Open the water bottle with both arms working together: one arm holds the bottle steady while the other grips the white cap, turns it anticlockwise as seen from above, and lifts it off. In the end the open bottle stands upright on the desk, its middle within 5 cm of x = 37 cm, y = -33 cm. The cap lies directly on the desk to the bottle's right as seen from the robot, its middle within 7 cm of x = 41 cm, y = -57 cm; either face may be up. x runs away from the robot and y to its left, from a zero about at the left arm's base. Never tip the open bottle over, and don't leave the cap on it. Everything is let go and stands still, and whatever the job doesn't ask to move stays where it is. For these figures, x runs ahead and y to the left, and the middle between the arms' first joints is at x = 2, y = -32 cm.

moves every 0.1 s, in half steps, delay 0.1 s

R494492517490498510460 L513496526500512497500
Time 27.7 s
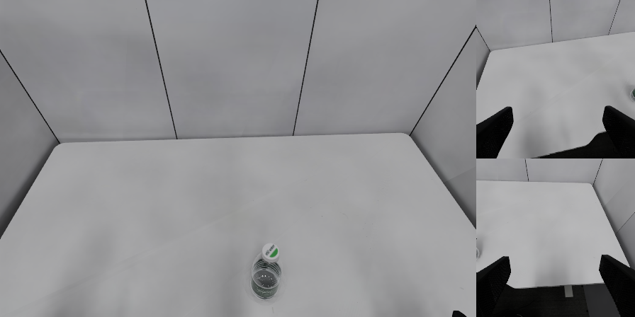C547 R580595276506553585600492498099 L430592274511549586599503486100

R488482534480494516460 L527490552500522497500
R465472562467494523472 L555492583500534494500
R449466586460496524491 L577496603502542493500
R449480577461498517500 L604508603504546493500
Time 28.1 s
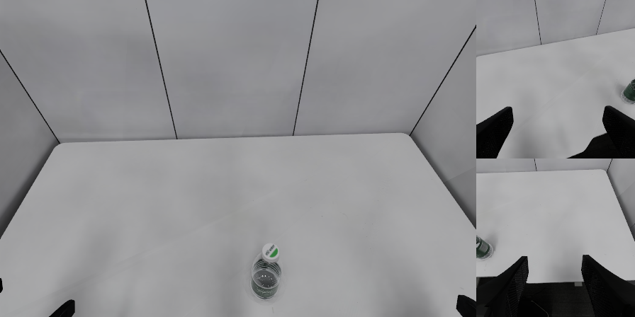C547 R576593282497565576600501503058 L435592282523550583596501473100

R441484566477500511500 L580506568504532493500
R459488541491502503500 L543502534504514496500
R446486556489506500500 L561508542502518496500
R420494567485508498500 L600530552500528497500
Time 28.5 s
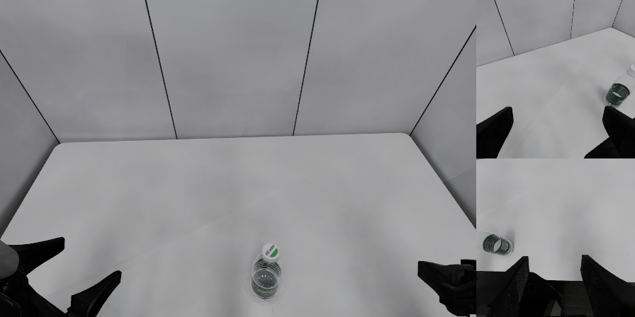C547 R566591292489575565599509506057 L447592293540548578589499455100

R391504568482504495500 L632544557503536497500
R371516555486500494500 L640558542507536496500
R367520545492500494500 L642564529507536496500
R367524528496500493500 L637576509506532495500
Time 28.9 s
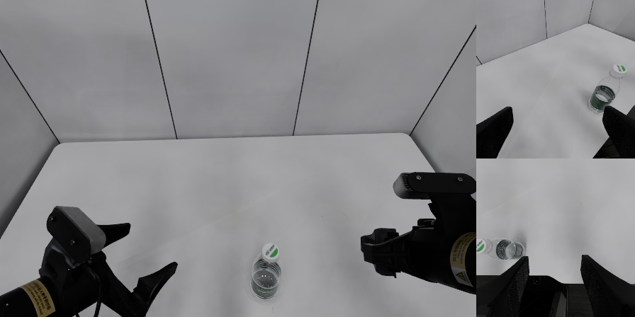C547 R548593301493583555600506505057 L466601300555549568578499438100

R368528517499500493500 L632584497507532493500
R382530506502498493500 L615596486509528495500
R395530499506498495500 L603604478507524493500
R414526496507498496500 L579600473507520493500
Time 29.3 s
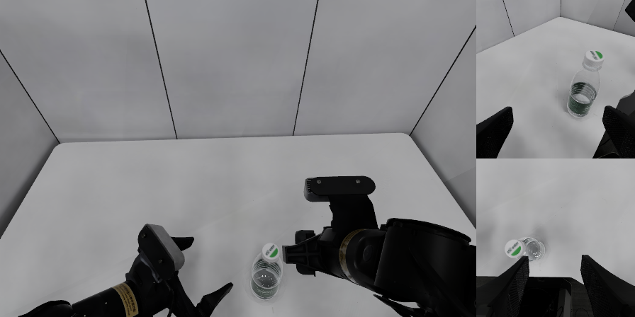C547 R527599302496585552600500507057 L487618299566548558566500424100

R425522493506500497500 L559594472506516492500
R444516495506500497500 L535576476504512493500
R456512497 L519560479504508493500
R476506501 L510534488503504494500
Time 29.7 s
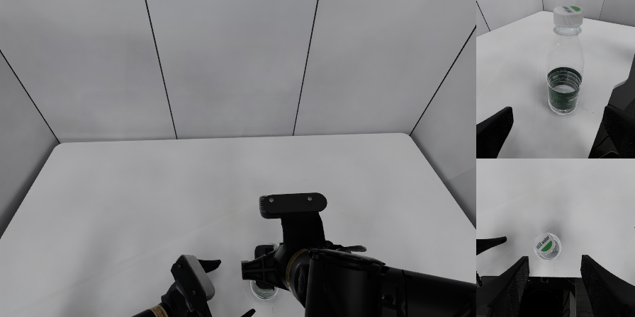C547 R515603300497585553600498508057 L496634295572545553559501419100

R488500505 L504514493
R496496507 L503504494
R498496507 L500504494
R498496507 L500506494
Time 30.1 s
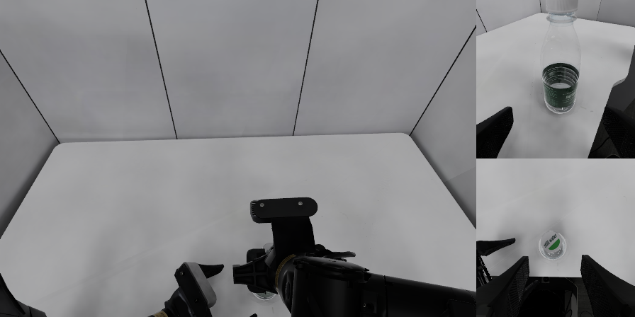C547 R513604299498584554600498507057 L497636295573543553558501419100

R498498507 L499506496
R498498507 L500504497
hold
hold
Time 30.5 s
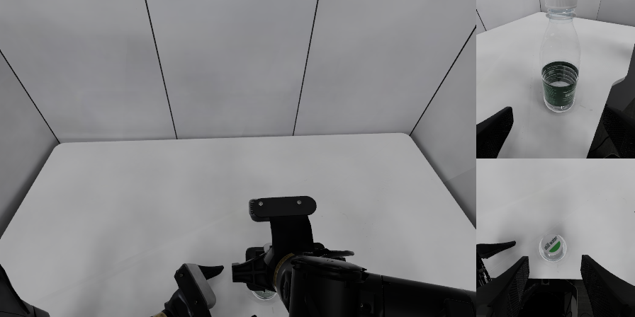C547 R513604300498584555600498507057 L497637294573543552558501419100

hold
hold
L528512515503500497500
L555526533504500493500
L579532549507500490500
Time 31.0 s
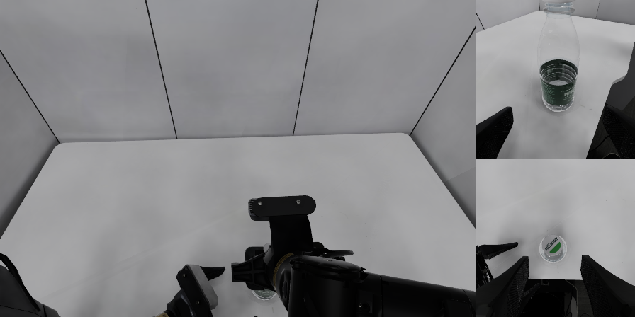C547 R513604300498584555600498507057 L499639295574543552557501418100

L587532558509500486500
L575524551508500488500
L558518542506500492500
L532508528503500494500
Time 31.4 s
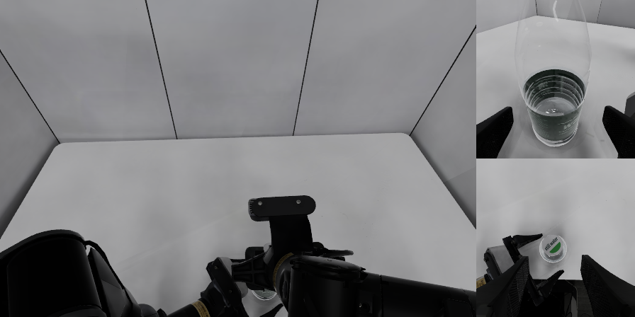C547 R513604300498584555600498507057 L512646302576538553557500418100

L513500520
L504496513
L502494511
L502494511
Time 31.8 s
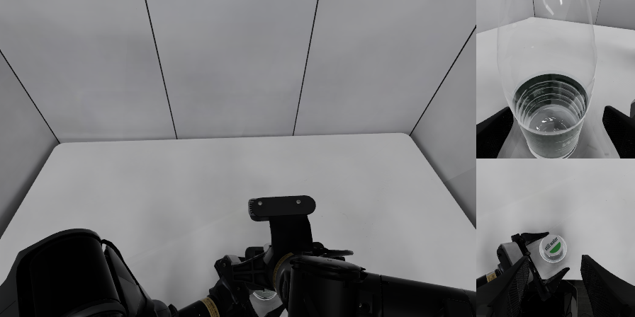C547 R513604300498584555600498507057 L514647303577537552556500417100

L501494513
L501494510
L500498506
hold
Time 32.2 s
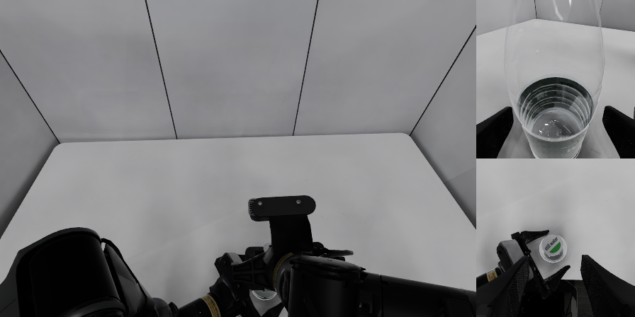C547 R513604300498584555600498507057 L515646305577536553556500417100

hold
hold
R497512511497498500500 L499500501500500500494
R493524525493498498500 L498500504500500500494
R490538534489498500500 L499500501500500500488
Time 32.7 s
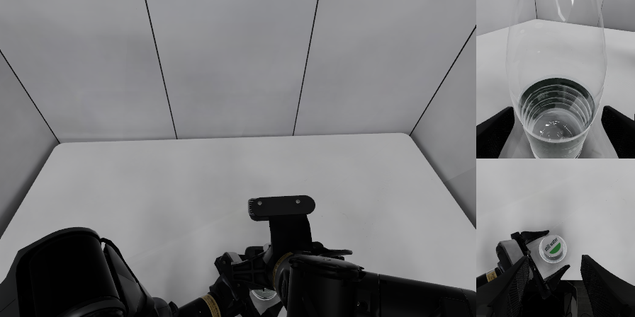C547 R513605301498584555600497507057 L515646305577536553557500418096

R489548535486498500500 L499500501500500500488
R489544527487498501500 L500500500500500500488
R491538519489498502500 L500500500500500500488
R493522510494498503500 L500500500500500500488
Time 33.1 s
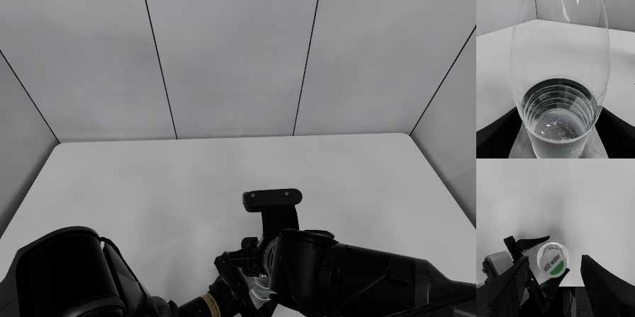C547 R512612307500587549600496507057 L514646305577536553557500418078

R496510504 L500500500500500500488
R497504500 L500500500500500500488
L500500500500500500488
L500500500500500500489
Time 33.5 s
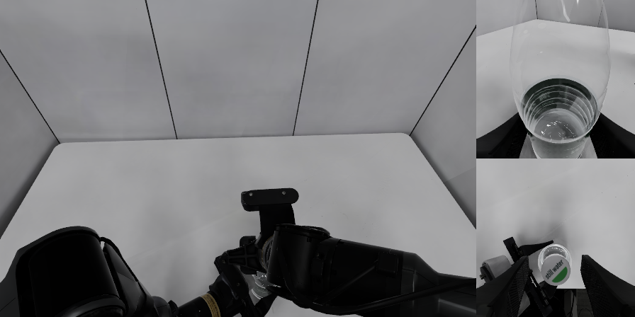C547 R511613308499588548600497507057 L514646305577536553557500418060

L500500500500500500491
L500500500500500500494
L500500500500500500494
L500500500500500500504
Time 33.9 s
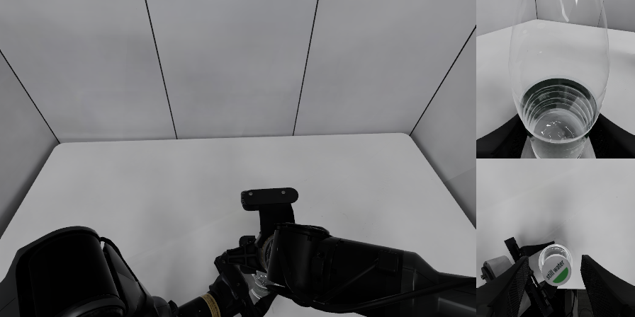C547 R511613308498588548600497508057 L514646305577536553557500418059

hold
hold
R503502500500500500494
R503500500500500500494
R503500500500500500488
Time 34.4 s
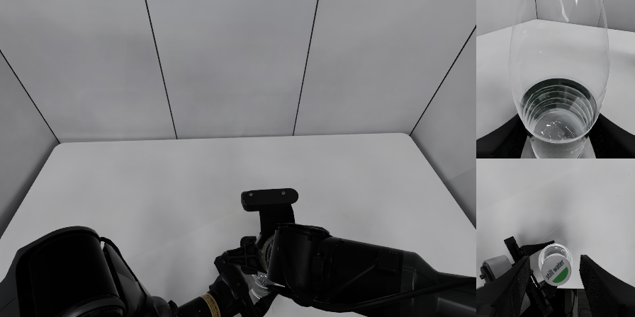C547 R511614308498588548600497508053 L514646305577536553557500418059

R503498500500500500488
R501498499500500500488
R500498500500500500488
R500498500500488500488
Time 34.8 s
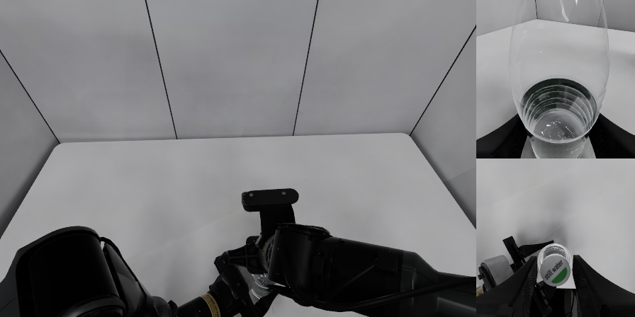C547 R511614308499588548600497508035 L514646305577536553557500418059

R500498500500476500488
R497498500500456500489
R496498498500442500494
R496498498500432500494
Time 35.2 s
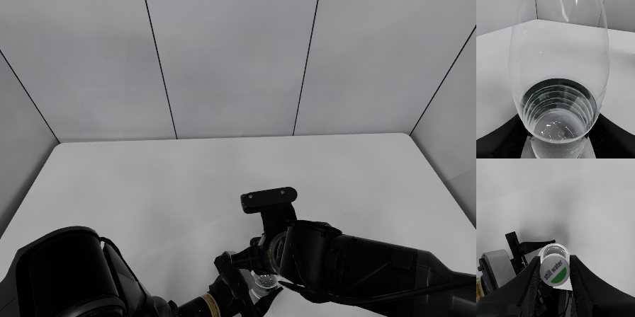C547 R511614308491588546597498523030 L514646305577536553557500418059

R494498497500428500494
R496498496501426501504
R496498496501426501500
R496498496501426501500
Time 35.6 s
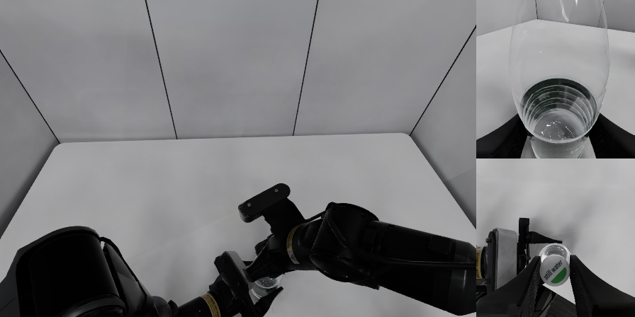C547 R510614308473589538581499559030 L514646305577536553557500418059

R497498494500426500500
R497498494500426500500
R497498494501426501500
R496496493500428500500
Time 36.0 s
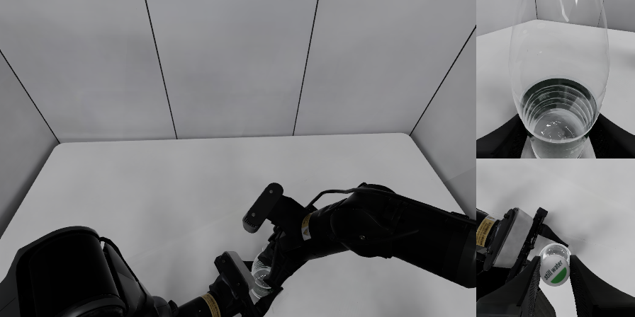C547 R510614307459588523550500587030 L514646305577536553557500418059

R496496496500428500500
R497496494499434499500
R497494494499438499500
R497490494499448501500
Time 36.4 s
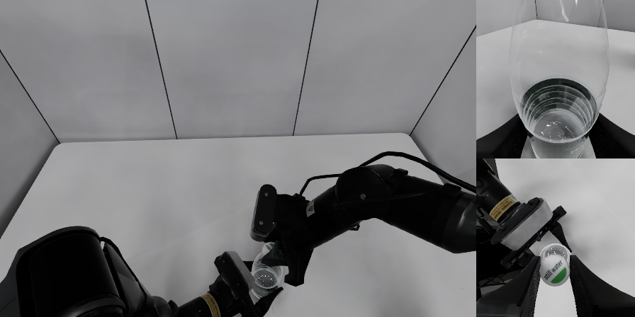C547 R509613307453588506513500599030 L514646305577536553557500418059

R497484494499456501500
R497478497497466500500
R497472497497474500500
R497468497497484500500
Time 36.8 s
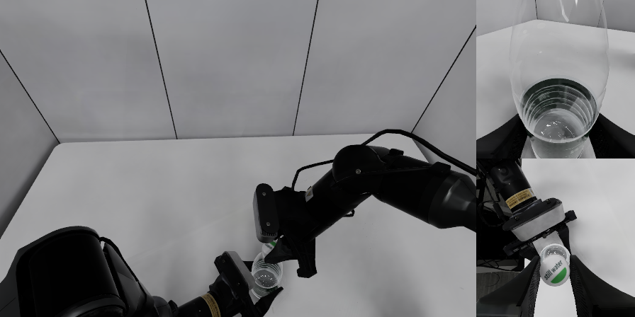C547 R509611306453588495490500599030 L514646305577536553557500418059

R499466496497488500500
R499478496497492500500
R500488497
hold
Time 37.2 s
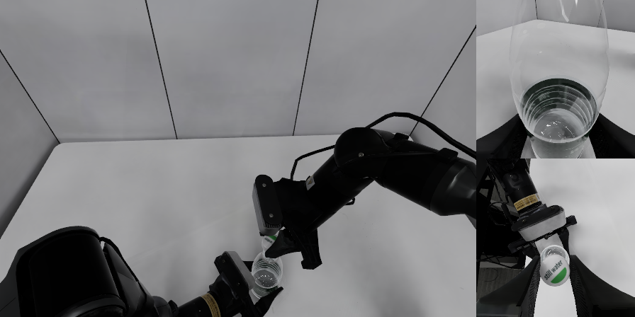C547 R509607306453588493484500599030 L514646305577536553557500418059

hold
hold
R528492521497512500500 L497494506501498501500
R558486544497526500500 L495486510500494500500
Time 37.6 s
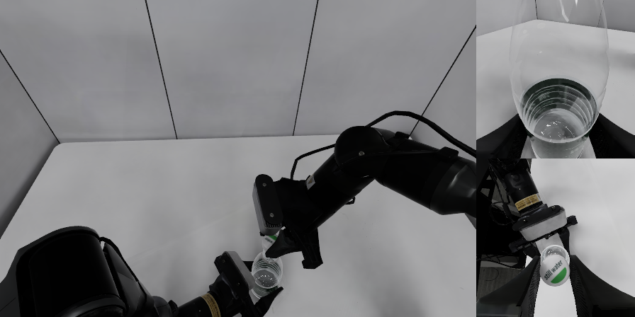C547 R509606307453588492484500599030 L514646305577536553557500418059

R595490573499542499500 L491480522500492500500
R617490588500552500500 L486472535500488500500
R628506594501558501500 L481466556501484499500
R631524594503560500500 L478460570503480497500
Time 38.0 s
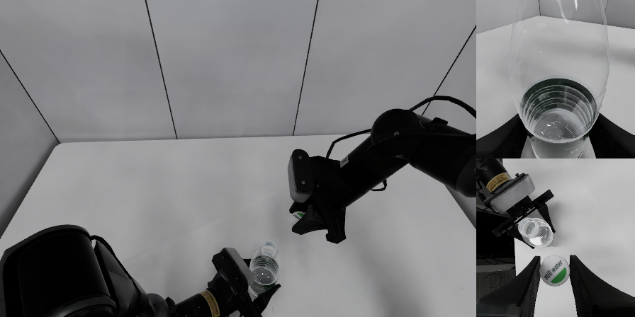C547 R525606319452588502507502600030 L513646308574539554559500419059

R626554588501562499500 L479458583506478495500
R617580588501562501500 L479458588507478493500
R599610577500562500500 L481464586509480492500
R585626568500562503500 L483468581509480492500
